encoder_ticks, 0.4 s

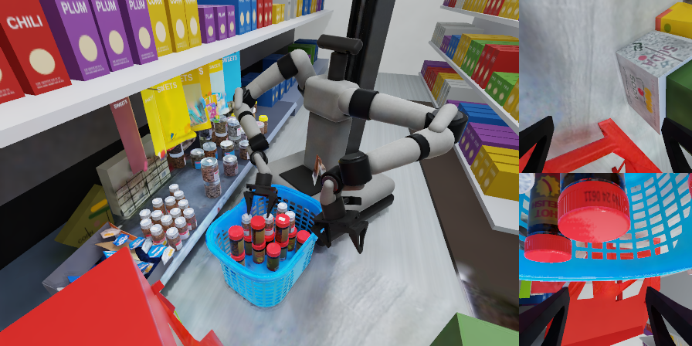R joints -52 26 -77 -108 -103 -22 -35, 424 137 148, 53 52 -67, -66 75 5, 63. L joints -18 92 -10 -120 -27 -60 -92, 341 422 210, -5 47 -88, -22 86 47, 89. Camera 781 687 761, -45 -69 -56, -84 55 0
1456,2348,1176,825,876,1794,1645,63,1843,3098,1931,681,1742,1362,999,89

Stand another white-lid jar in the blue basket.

1456,2344,1177,826,883,1791,1642,65,1843,3098,1931,681,1742,1362,999,89
